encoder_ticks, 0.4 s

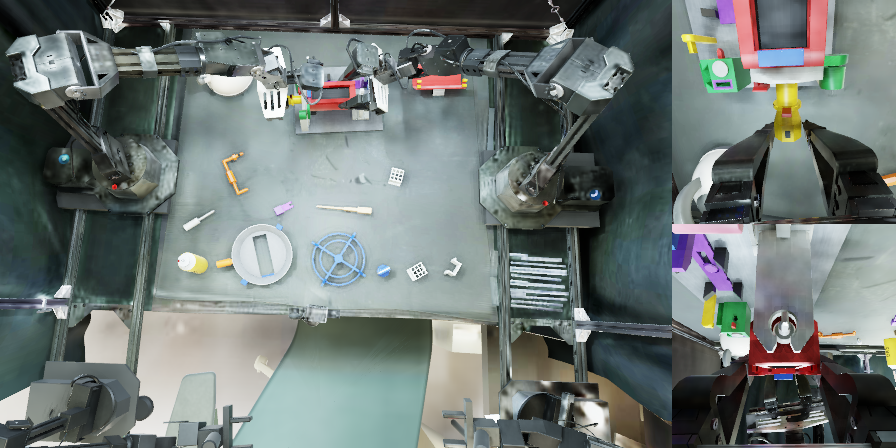R joints -39 11 32 92 35 -119, 189 -28 108, -8 83 -56, -100 -9 0, 52. L joints 24 8 19 6 53 15, 177 116 88, 13 -13 -98, -99 -9 -12, 26. Camera -291 -28 1016, 18 0 -98, 4 -100 0
1608,2170,2413,3092,2446,693,52,2316,2136,2269,2116,2653,2216,26

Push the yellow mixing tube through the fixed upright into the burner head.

1610,2170,2413,3095,2446,694,11,2314,2141,2247,2115,2688,2218,0
